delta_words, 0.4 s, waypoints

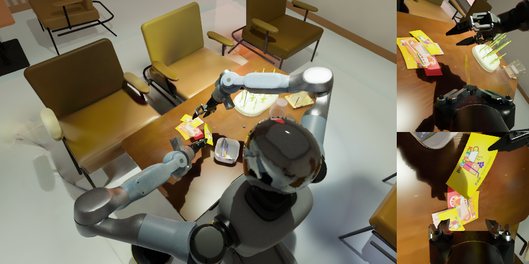R 12 984 847, -50 87 4, -75 -41 -52, 76. L 51 984 706, 47 47 74, 76 -65 -7, 1. Camera 1098, 1 79 61, 100 -1 0

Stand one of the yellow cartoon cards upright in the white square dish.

R left 45 down 42 away 68 tipaway 15 ccw 15 tipright 9 open 1 L right 79 up 18 near 46 tipnear 2 cw 10 tipleft 17 close 1
